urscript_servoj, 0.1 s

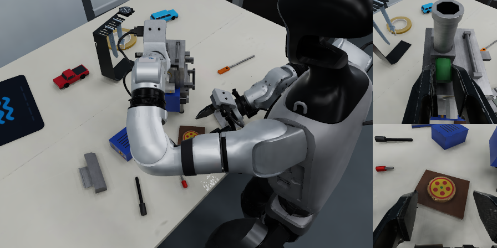R joints -32 -47 58 -34 48 28 -18, 221 27 47, 49 72 -49, 83 -56 0, 68. L joints -78 56 -43 -2 -81 52 -1, 373 17 197, 53 -67 -52, -77 -63 2, 17. Camera -78 437 711, 40 -46 -79, -75 -66 0
servoj([-0.5504, -0.8154, 1.0095, -0.5907, 0.8415, 0.4809, -0.3135]) # right
rq_move(38) # right
servoj([-1.3661, 0.9716, -0.7538, -0.0412, -1.4098, 0.9071, -0.0202]) # left
rq_move(199) # left

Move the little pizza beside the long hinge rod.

rq_move(35) # right
servoj([-1.3794, 0.9570, -0.7635, -0.0274, -1.3952, 0.9086, -0.0247]) # left
rq_move(255) # left
